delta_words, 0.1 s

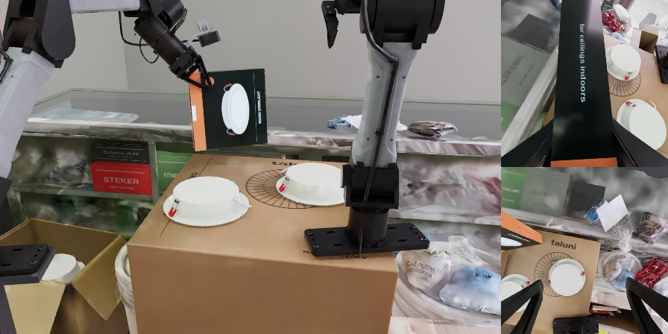R 213 74 878, -3 88 47, 100 -1 9, 98. L -101 181 948, 68 73 6, 24 -14 -96, 41. Camera 375, 0 38 93, 100 0 0

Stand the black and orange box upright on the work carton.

L right 6 up 26 near 14 tipnear 20 ccw 16 tipright 6 close 10
